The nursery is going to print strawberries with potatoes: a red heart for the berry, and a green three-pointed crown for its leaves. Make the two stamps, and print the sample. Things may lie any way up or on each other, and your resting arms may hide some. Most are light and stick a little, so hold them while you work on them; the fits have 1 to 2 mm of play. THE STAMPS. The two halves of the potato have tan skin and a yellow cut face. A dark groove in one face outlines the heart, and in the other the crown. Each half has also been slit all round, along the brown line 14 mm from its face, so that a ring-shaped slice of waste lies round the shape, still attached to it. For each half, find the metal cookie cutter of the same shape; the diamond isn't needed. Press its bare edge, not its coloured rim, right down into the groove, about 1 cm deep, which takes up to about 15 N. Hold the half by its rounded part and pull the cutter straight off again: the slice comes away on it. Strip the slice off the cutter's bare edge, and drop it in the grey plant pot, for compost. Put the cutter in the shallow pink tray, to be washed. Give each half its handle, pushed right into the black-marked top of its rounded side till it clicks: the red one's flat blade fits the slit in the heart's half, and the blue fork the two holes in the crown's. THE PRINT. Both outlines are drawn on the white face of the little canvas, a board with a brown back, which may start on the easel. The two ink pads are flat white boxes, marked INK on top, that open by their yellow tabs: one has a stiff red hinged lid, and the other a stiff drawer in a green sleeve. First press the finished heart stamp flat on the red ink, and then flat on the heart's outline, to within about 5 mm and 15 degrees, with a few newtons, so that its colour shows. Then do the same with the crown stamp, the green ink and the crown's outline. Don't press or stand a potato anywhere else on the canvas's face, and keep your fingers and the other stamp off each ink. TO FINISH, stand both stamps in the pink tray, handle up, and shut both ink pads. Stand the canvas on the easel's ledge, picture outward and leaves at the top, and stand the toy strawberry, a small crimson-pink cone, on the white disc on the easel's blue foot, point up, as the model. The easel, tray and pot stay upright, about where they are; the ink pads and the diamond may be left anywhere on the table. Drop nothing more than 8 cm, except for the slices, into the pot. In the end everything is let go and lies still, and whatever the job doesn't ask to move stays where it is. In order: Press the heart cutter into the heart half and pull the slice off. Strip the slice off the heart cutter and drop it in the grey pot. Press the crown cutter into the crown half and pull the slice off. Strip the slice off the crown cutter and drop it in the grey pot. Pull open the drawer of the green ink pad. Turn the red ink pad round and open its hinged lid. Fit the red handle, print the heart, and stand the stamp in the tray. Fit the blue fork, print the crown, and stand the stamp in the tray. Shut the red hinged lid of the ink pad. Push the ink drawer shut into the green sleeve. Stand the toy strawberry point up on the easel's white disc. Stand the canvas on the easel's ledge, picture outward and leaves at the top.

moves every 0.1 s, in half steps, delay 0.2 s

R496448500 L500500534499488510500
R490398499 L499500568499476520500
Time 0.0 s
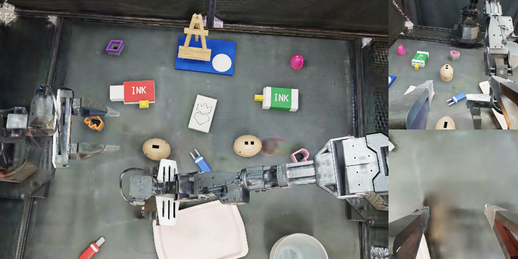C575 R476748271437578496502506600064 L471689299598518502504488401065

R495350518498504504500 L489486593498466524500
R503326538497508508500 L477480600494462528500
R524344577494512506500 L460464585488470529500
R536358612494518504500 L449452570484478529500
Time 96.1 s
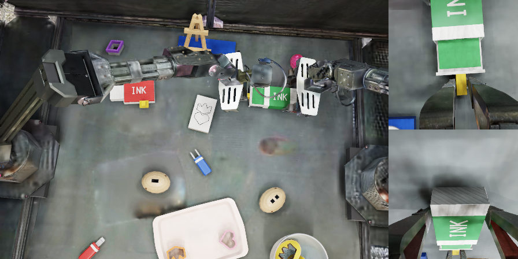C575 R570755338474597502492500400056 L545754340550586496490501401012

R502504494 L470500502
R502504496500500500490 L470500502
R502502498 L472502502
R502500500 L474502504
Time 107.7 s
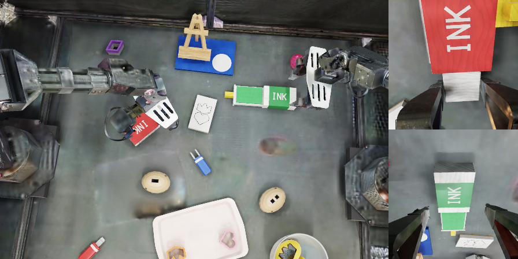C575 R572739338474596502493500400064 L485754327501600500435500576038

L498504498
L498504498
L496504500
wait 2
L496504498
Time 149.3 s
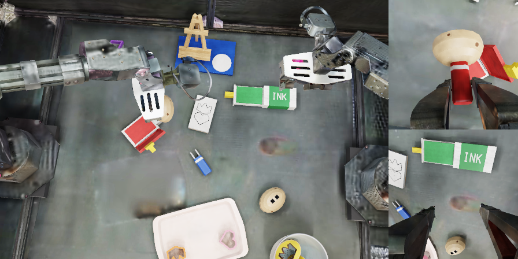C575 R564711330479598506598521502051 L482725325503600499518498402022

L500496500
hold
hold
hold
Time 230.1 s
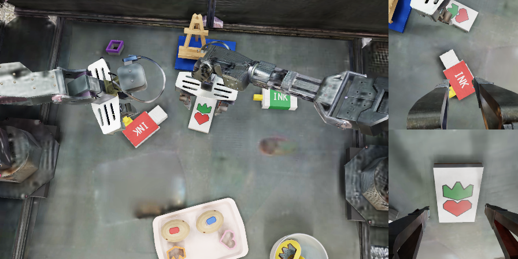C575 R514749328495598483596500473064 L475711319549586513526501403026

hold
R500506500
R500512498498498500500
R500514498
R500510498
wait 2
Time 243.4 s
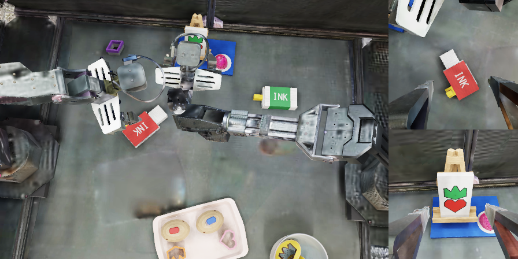C575 R508722359511544589599500488064 L475711319548586514526500404065

hold
hold
hold
hold
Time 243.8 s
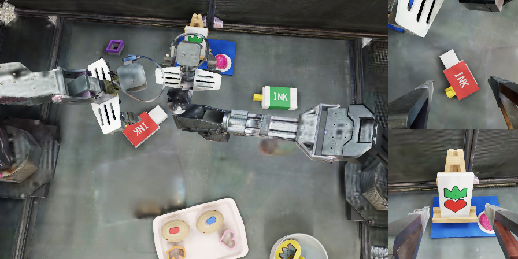C575 R508721359511544589599500488064 L475711319548586514526500404065

done
